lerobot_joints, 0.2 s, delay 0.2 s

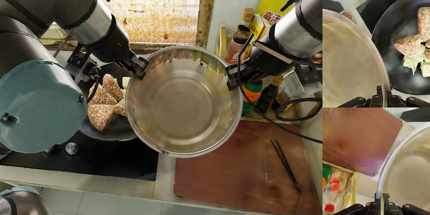R joints 86 -109 103 -97 -72 -26, 420 -115 400, 24 30 -92, -44 88 18, 7. L joints 50 -109 103 -107 -90 -12, 424 117 415, 30 -25 -92, 48 87 -8, 8. Camera 86 -6 762, 56 12 -82, 14 -99 -6
{"right_j1.pos": 86.2, "right_j2.pos": -109.2, "right_j3.pos": 102.8, "right_j4.pos": -97.2, "right_j5.pos": -71.5, "right_j6.pos": -25.8, "right_grip.pos": 8, "left_j1.pos": 49.5, "left_j2.pos": -109.2, "left_j3.pos": 103.4, "left_j4.pos": -106.9, "left_j5.pos": -90.0, "left_j6.pos": -12.3, "left_grip.pos": 9}

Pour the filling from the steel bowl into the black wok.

{"right_j1.pos": 84.7, "right_j2.pos": -105.3, "right_j3.pos": 99.7, "right_j4.pos": -89.3, "right_j5.pos": -72.4, "right_j6.pos": -31.5, "right_grip.pos": 0, "left_j1.pos": 49.2, "left_j2.pos": -107.3, "left_j3.pos": 103.6, "left_j4.pos": -104.7, "left_j5.pos": -94.1, "left_j6.pos": -17.6, "left_grip.pos": 0}
